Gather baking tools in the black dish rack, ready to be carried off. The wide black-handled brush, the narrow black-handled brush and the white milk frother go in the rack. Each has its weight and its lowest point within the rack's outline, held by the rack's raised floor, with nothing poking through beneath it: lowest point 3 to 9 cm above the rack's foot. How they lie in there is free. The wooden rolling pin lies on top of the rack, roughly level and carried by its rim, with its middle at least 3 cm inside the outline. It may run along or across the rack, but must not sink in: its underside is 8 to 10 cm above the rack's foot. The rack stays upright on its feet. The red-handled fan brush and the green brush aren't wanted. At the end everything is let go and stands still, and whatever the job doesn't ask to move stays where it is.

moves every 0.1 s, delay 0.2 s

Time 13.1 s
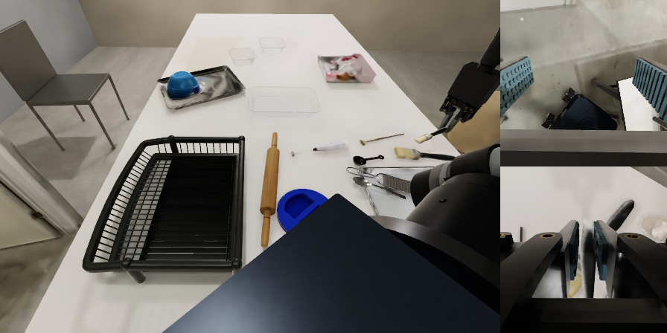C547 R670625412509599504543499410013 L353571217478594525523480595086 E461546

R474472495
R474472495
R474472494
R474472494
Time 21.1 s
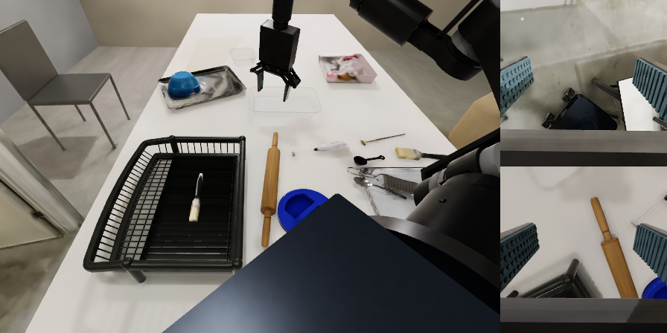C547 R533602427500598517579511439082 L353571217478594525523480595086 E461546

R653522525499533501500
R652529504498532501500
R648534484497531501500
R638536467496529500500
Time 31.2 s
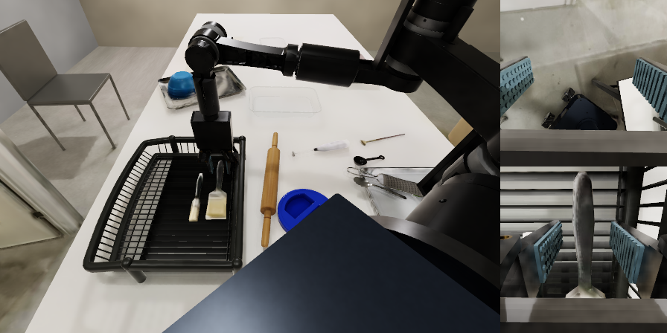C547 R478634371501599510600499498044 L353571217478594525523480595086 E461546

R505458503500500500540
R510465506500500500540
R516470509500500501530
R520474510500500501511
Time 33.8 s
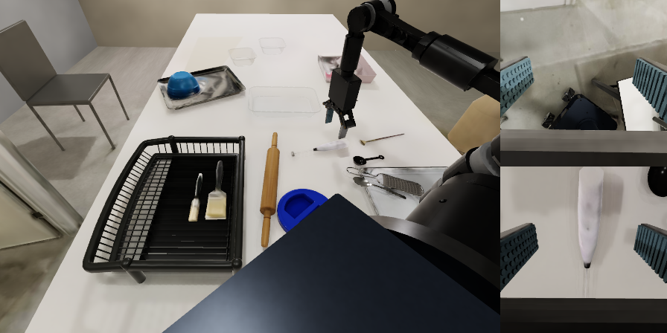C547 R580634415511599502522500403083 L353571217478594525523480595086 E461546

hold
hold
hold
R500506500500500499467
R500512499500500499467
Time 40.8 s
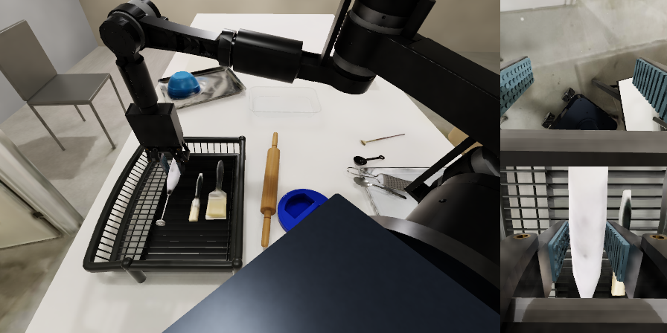C547 R449625360501599510600500498032 L353571217478594525523480595086 E461546

R501513500
R500513500
R500514500
R500515500
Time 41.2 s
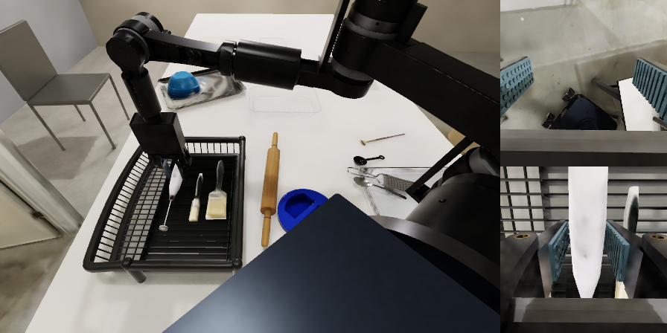C547 R449631360501599510600500498032 L353571217478594525523480595086 E461546

R500510500
R500506500
R500506500
R500504500500500500518
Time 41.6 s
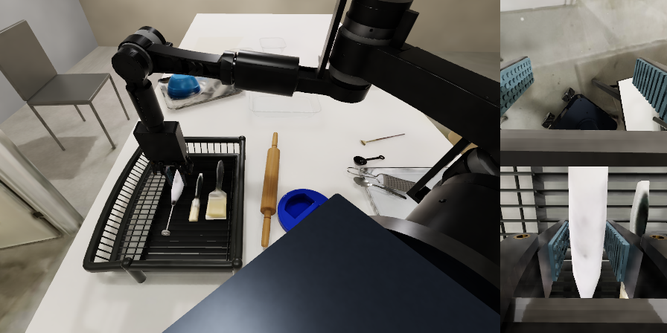C547 R449636360501599510600499498032 L353571217478594525523480595086 E461546

R500501500500500500518
R500500500500500500517
R500500500500500500508
hold
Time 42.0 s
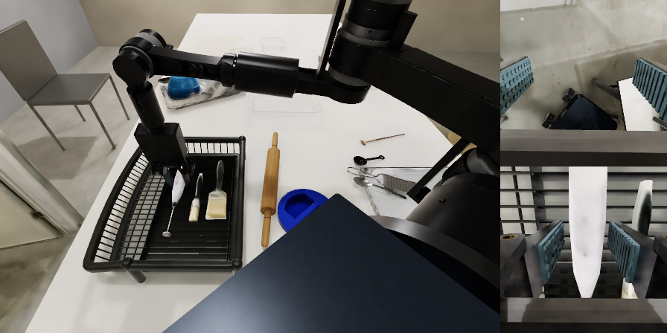C547 R449637360501599510600499498047 L353571217478594525523480595086 E461546

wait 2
R500491500
R500482500
R500467500
R500455500
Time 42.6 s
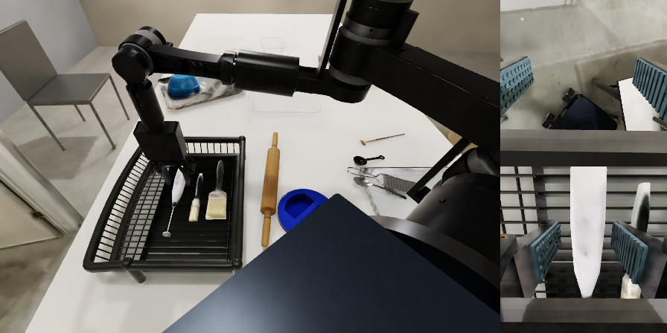C547 R449633361500599510600500498047 L353571217478594525523480595086 E461546

R505459501500500500537
R511466503500500500537
R517472503500500500527
R521475505500500500510
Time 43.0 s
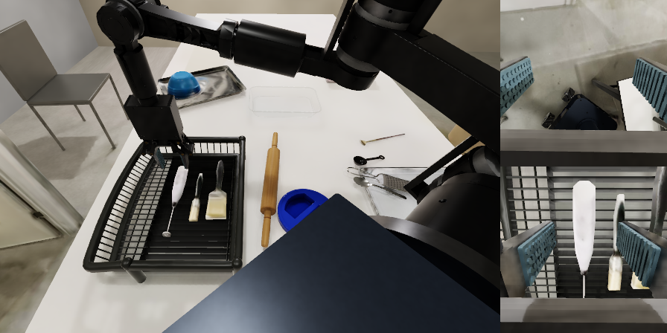C547 R451616360501599510600499499075 L353571217478594525523480595086 E461546

R522477505
R522476505
R512486503
R502497502
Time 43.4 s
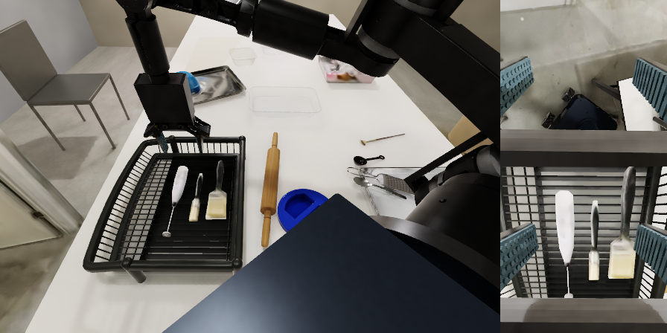C547 R461606362501599510600499499083 L353571217478594525523480595086 E461546

R500500500
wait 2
R501501501
R505502506500501501500
R511504511499501502500
R516506516498501502500
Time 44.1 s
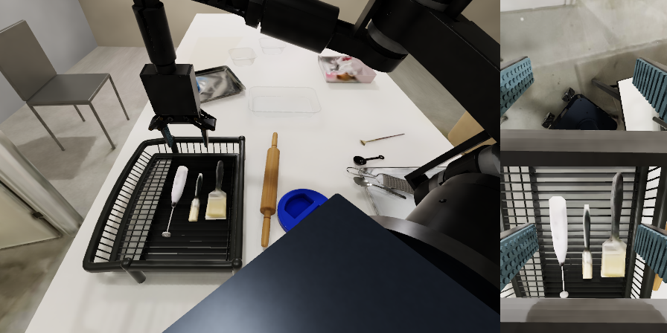C547 R462605363500599510600500499083 L353571217478594525523480595086 E461546

R521507520498501503500
R526509522498501504500
R531511523498502504500
R535513522498502504500
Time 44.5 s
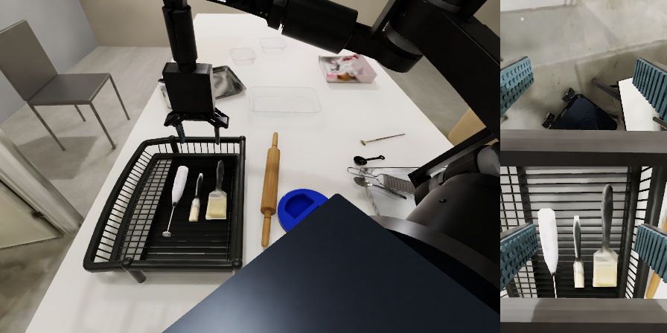C547 R471608371496600508600504497083 L353571217478594525523480595086 E461546

R539514520498502504500
R542515517498503505500
R543516513498503505500
R543517509498503505500
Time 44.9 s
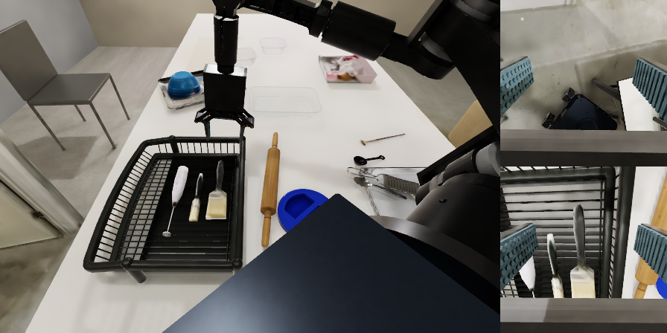C547 R487614379489599505599511495083 L353571217478594525523480595086 E461546

R542517504498503505500
R541516500499503504500
R538514497499503504500
R533513494499503504500
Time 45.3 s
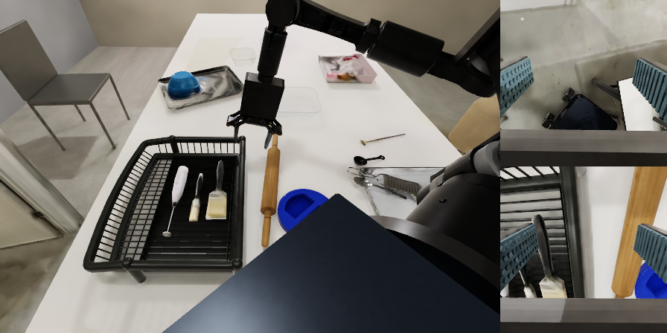C547 R505621380483598504598518491083 L353571217478594525523480595086 E461546

R530512492499503504500
R525510491500502503500
R521508491500502503500
R516506492500502502500
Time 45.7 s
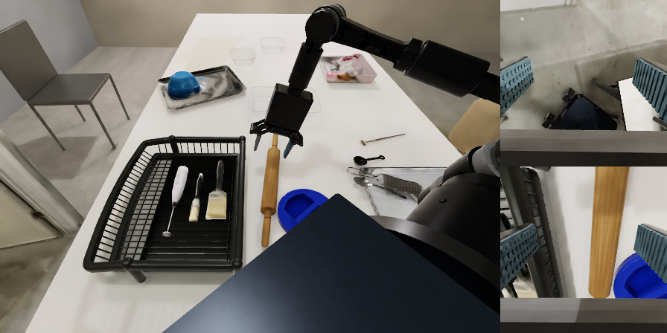C547 R518626377477597503597523488083 L353571217478594525523480595086 E461546

R511505494
R506503497500501501500
R502501499
hold
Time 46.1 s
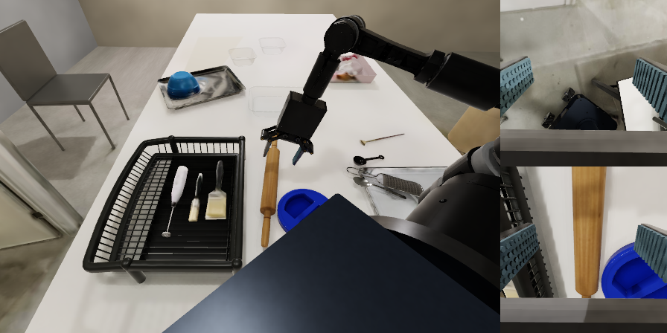C547 R522628374475597504596525486083 L353571217478594525523480595086 E461546

hold
hold
hold
R499506499500500500485
R497511499500500500485
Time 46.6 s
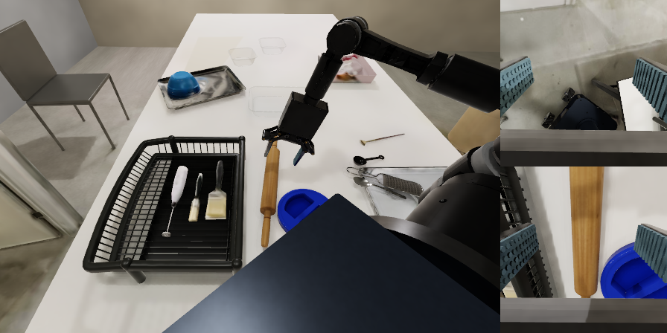C547 R523628374475597504596525486083 L353571217478594525523480595086 E461546

R497513499500500500488
R497514498
R497514498
R497514499
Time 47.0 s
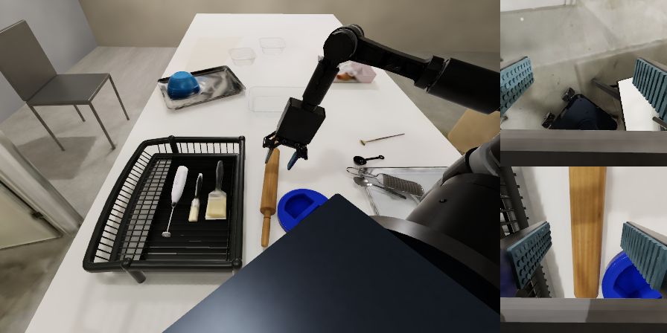C547 R521634373475597504596526486065 L353571217478594525523480595086 E461546

R497514499
R497514498
R498509499
R498509500
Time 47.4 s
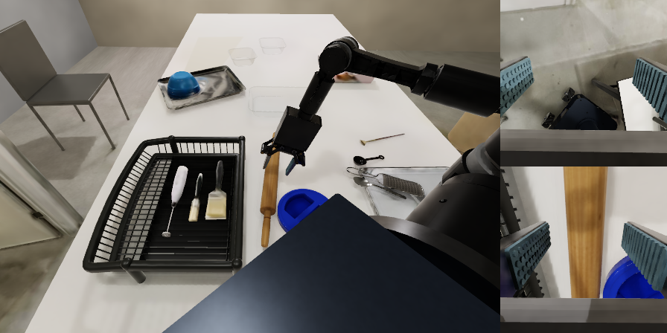C547 R520639373475597504596526485065 L353571217478594525523480595086 E461546

R497512500
R497514500
R497514500
R497514500
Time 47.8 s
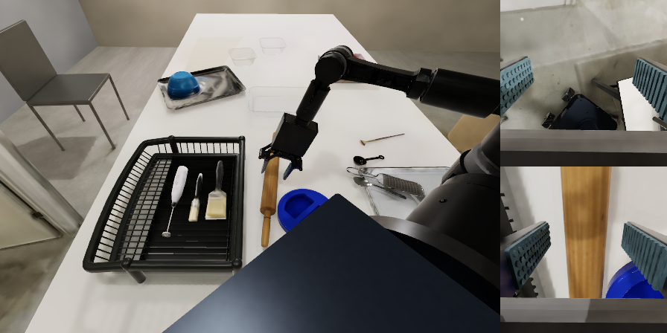C547 R519644373475597504596526486065 L353571217478594525523480595086 E461546

R498509500
R499505500
R499505500
R499503500500501500460
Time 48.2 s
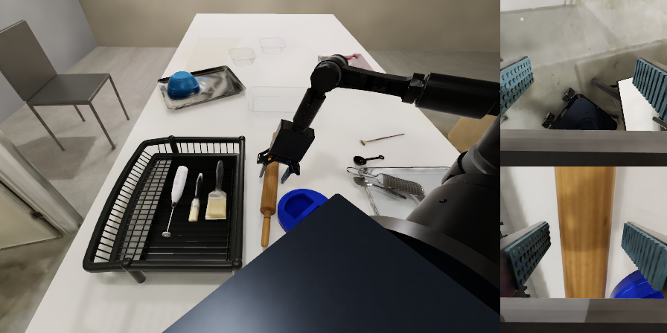C547 R518648373475597504596526486065 L353571217478594525523480595086 E461546

R500501500500501500460
R500500501500500500460
R500500501500500500460
R500500500500500500460
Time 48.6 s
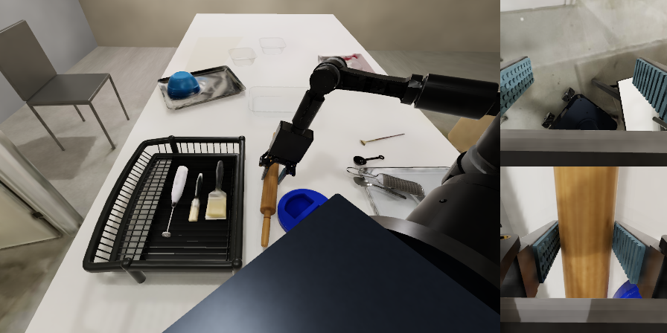C547 R518649373475597504595526485045 L353571217478594525523480595086 E461546

R500500500500500500460
R500493500
R500485500
R500473501
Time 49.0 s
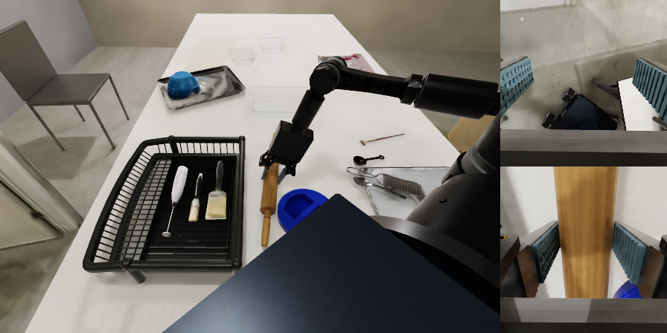C547 R518648373475597504596525485045 L353571217478594525523480595086 E461546

R499464500
R499461500
R499461501
R499461501
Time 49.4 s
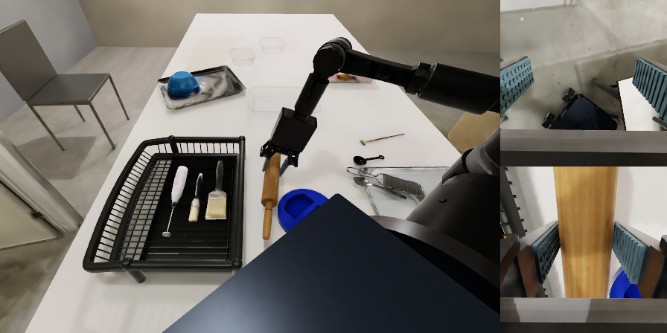C547 R518635373475597504596525485045 L353571217478594525523480595086 E461546

R499461501
R495465497500492500490
R490469493500484500490
R486473490500482500490
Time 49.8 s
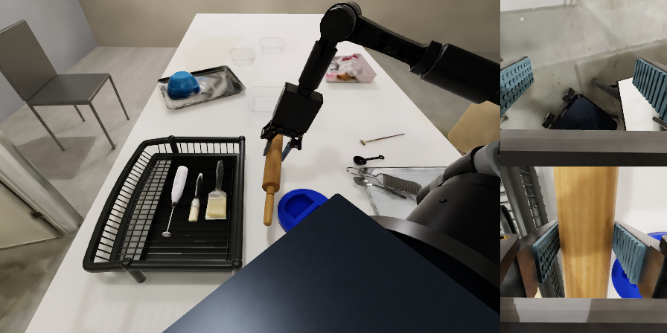C547 R518619373475597502596525490045 L353571217478594525523480595086 E461546

R484477487500482500490
R483478486500482500490
R483478487500482500490
R490488493500490501490
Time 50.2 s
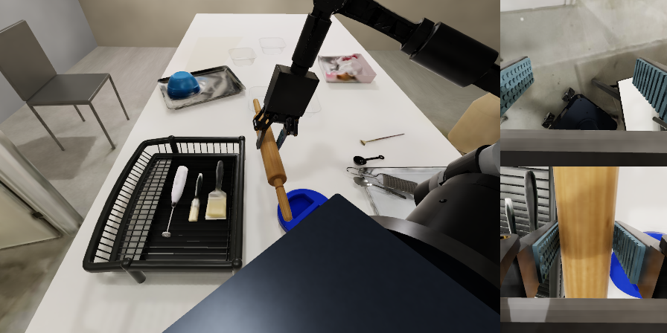C547 R511608368475597495595525517045 L353571217478594525523480595086 E461546

R497497498
hold
hold
hold
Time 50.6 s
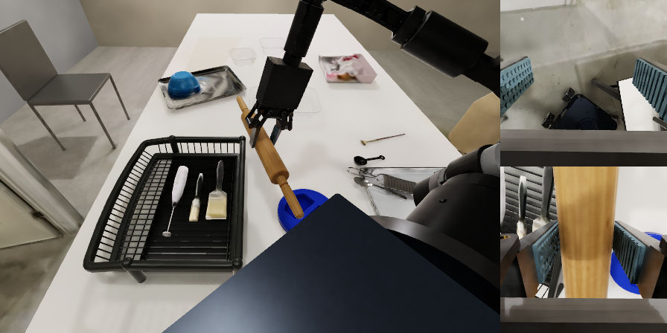C547 R508605366476597493593525526045 L353571217478594525523480595086 E461546

R498500500500499500490
R493500498500495499490
R486501497501490499490
R478502494501486499490
R471502491501482498490
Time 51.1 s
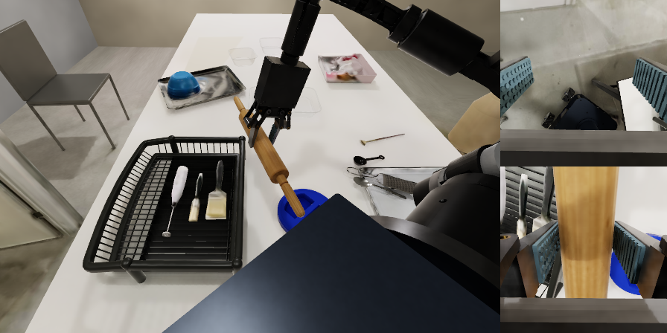C547 R506605366477597492591525533045 L353571217478594525523480595086 E461546

R465504486501478498490
R460506482501476498490
R457507477500475498490
R455509471500473499490
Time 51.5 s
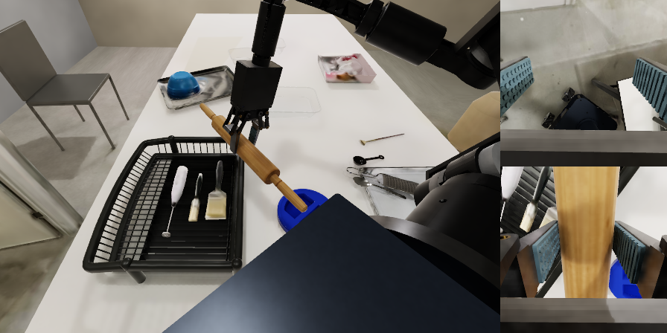C547 R491607361483598487577522561045 L353571217478594525523480595086 E461546

R455510465500472499490
R457511460499473499490
R459512457498474500490
R463513456498476500490
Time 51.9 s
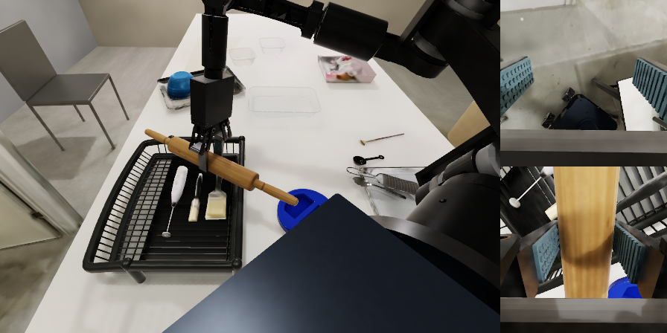C547 R471610348490598481545522587045 L353571217478594525523480595086 E461546

R469513456498478500490
R474511459498480500490
R480509465499484501490
R486507473499489501490
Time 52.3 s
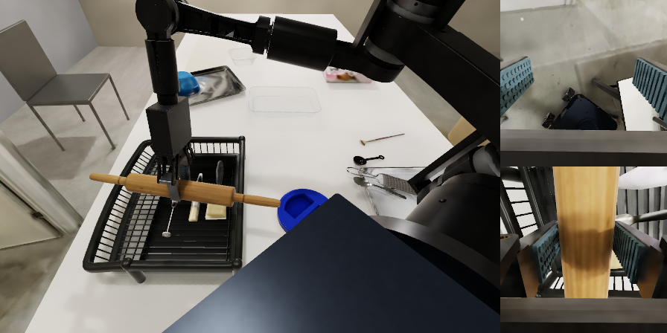C547 R457615330497597476513525596045 L353571217478594525523480595086 E461546

R492504484499494500490
R498501494
hold
hold
